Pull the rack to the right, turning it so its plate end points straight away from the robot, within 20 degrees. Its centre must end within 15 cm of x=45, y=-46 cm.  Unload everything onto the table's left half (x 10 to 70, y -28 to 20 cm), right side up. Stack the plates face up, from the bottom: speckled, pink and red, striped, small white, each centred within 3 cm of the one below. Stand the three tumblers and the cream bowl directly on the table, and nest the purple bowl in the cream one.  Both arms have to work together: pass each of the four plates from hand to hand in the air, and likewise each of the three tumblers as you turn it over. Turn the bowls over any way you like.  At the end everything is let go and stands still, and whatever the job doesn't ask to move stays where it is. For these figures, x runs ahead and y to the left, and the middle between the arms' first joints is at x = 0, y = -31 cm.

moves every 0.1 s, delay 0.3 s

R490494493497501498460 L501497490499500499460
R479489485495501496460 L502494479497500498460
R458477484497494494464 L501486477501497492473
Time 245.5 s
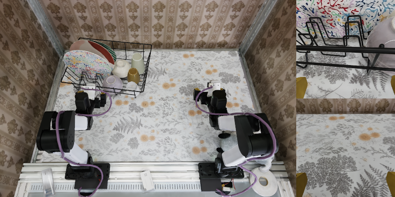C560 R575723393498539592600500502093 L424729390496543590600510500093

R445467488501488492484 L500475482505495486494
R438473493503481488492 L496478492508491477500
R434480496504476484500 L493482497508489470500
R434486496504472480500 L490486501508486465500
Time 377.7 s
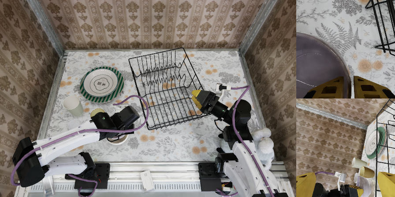C560 R544678357420501560520595524072 L475717337516589542598482501006

hold
hold
L500505500499500502494
L500512500497500504494
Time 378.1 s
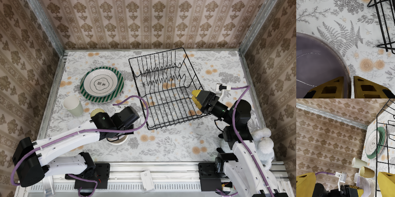C560 R544678357420501560520595524072 L474717336515590542599483501006

L499521499495500508494
L499528498492500511494
L499530498492500512494
L498529498492500511494
L499522499494500509494
L500518499495500507494
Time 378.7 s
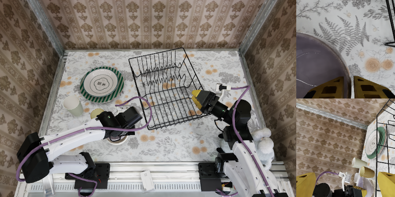C560 R544678357420501560520595524072 L474722336508593537600491501006

L501511500497500504494
L501507501
L502503501499499501530
L502503501499500501530
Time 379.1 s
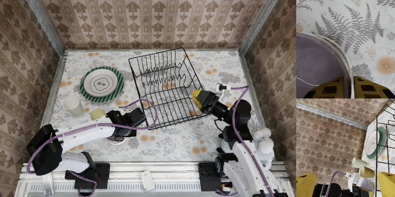C560 R544678357420501560520595524072 L473729335499595531600500502006

L503498500501500498523
L503492500502500496500
L503478500506500489500
L503464501509499484500
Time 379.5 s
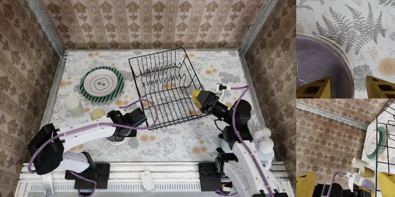C560 R544678357420501560520595524072 L473729336498595531600502502035

L500450499512499477500
L495446496513499475500
L483451495509500477500
L472457494504501480500
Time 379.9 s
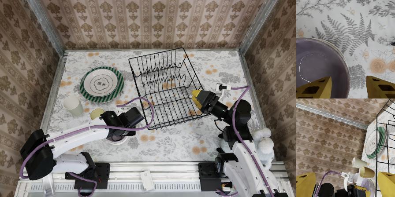C560 R544678357420501560520595524072 L474722337508592538600490502035

L458468499498504486500
L454473501495509490500
L452471508497511494500
L458465511502514495500
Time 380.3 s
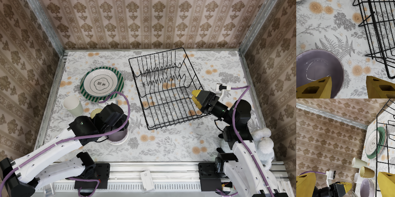C560 R544678357420501560520595524072 L466704338527580553594465504035

L473470509505516498500
L486479509505516501500
L504488503503517500500
L509490501503513498500
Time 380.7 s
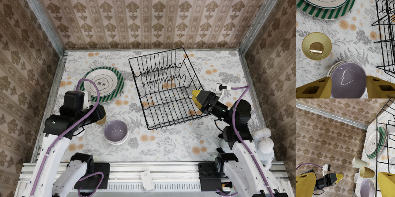C560 R544678357420501560520595524072 L445696344524580556591462515035

L511490500503510496500
L511490501503507495500
L511489501503506495500
L510489502503505495500
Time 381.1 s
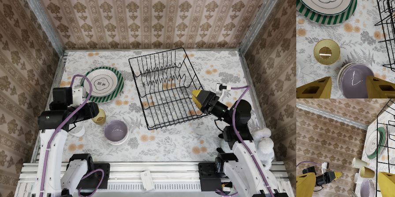C560 R544678357420501560520595524072 L439693346525580554594467507035

L509491502503504495500
L507495501502503496500
L504498501501502497500
L502499501
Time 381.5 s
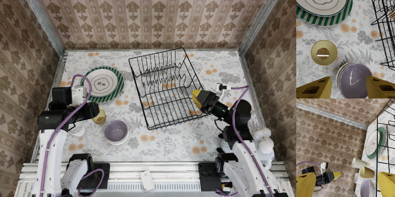C560 R544678357420501560520595524072 L440692346528579555594465503035

hold
hold
hold
hold
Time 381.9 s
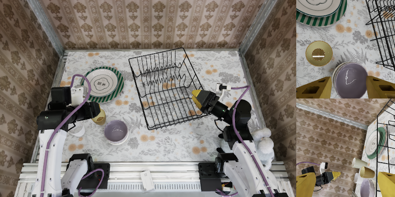C560 R544678357420501560520595524072 L441691346532577555592462500035

hold
hold
hold
hold
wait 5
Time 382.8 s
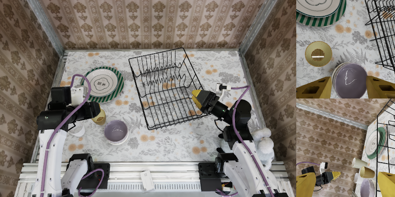C560 R544678357420501560520595524072 L441691346532577555592462500035

hold
hold
hold
hold
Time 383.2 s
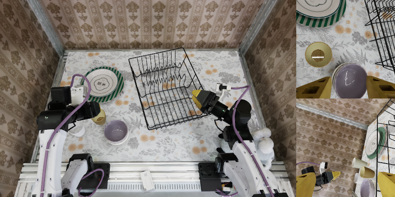C560 R544678357420501560520595524072 L441690346532577555592462500035

done
